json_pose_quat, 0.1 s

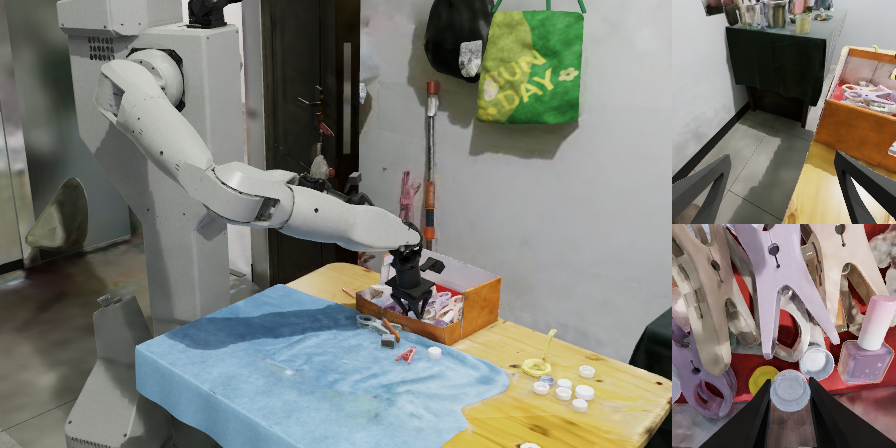R 651 -57 43, 11 21 -97, 88 -47 0, 31. L 450 248 155, 95 2 -32, 1 -100 -1, 89. Camera 1060 -1711 889, -32 88 -34, 94 35 0
{"right": {"position": [0.651, -0.057, 0.043], "rotation": [0.064, -0.852, -0.509, -0.103], "gripper": 0.031}, "left": {"position": [0.450, 0.248, 0.155], "rotation": [0.008, -0.814, -0.002, -0.581], "gripper": 0.089}}

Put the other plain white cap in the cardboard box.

{"right": {"position": [0.652, -0.056, 0.042], "rotation": [0.063, -0.852, -0.509, -0.103], "gripper": 0.045}, "left": {"position": [0.450, 0.246, 0.156]}}
